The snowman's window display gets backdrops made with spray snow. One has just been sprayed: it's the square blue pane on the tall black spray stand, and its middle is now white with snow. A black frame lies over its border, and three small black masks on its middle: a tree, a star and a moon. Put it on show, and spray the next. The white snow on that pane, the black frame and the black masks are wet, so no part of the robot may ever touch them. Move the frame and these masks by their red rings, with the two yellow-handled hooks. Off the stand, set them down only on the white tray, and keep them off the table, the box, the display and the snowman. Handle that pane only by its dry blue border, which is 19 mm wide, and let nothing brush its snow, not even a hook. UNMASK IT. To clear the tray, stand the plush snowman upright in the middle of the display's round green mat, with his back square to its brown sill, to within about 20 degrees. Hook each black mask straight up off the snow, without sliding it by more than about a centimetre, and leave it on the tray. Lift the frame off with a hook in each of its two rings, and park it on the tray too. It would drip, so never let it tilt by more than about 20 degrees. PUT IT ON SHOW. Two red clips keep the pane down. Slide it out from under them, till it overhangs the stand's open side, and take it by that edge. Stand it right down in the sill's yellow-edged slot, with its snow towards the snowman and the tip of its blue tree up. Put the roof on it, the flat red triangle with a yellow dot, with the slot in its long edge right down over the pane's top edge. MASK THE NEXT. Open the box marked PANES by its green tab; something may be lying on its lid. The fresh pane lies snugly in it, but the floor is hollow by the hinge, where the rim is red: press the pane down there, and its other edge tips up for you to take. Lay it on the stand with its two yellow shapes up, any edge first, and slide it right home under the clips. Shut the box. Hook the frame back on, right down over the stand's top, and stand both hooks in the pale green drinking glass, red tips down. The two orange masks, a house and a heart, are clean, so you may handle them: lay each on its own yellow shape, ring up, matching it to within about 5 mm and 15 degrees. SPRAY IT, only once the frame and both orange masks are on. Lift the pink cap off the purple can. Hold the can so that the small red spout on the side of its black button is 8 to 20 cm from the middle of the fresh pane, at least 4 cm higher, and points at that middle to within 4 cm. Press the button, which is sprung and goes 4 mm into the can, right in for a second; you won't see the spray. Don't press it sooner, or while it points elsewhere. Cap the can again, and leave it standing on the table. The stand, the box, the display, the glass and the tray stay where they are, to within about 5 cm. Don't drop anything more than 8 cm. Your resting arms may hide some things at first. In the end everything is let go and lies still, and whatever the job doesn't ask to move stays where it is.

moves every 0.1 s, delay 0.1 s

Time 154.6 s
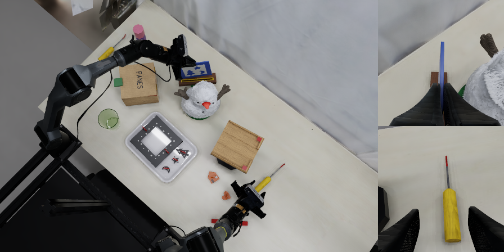C576 R568800267561555557567501426050 L508774382577563508510500401004

R506510495496500501500
R504508495497501502500
R502507495498501502500
R501507495498501502500
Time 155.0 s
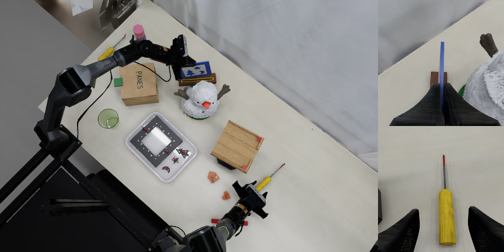C576 R569801267562555556568499426050 L508774382577563508510500400004

R500507495498501502500
R500506496
R500505496
R500504497
